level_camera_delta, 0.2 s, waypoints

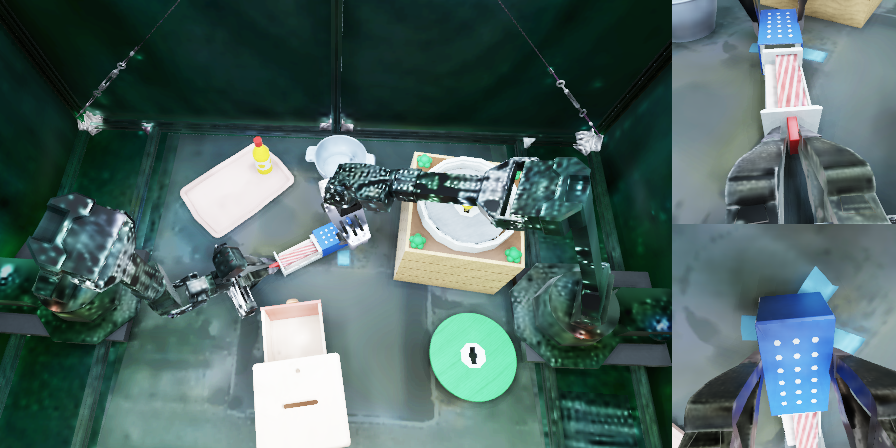R 16 894 386, 1 100 -1, 44 -1 -90, 47. L -128 907 308, 83 34 44, 47 0 -88, 7. Camera 927, 0 91 41, 100 -1 0

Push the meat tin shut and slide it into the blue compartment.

R500502500500499501457 L498498500501500501493
